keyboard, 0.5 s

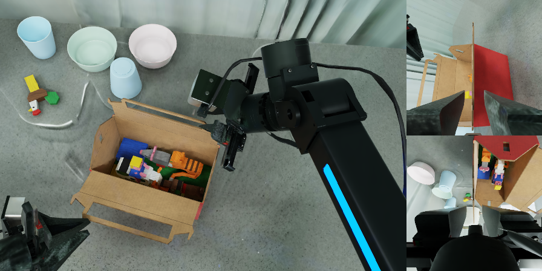R 57 570 281, -59 76 26, -27 11 -96, 25. L -142 636 107, 80 40 45, -14 85 -51, 27. Camera 853, 8 91 40, 100 -8 0

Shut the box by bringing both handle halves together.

L> r3 w2 x1
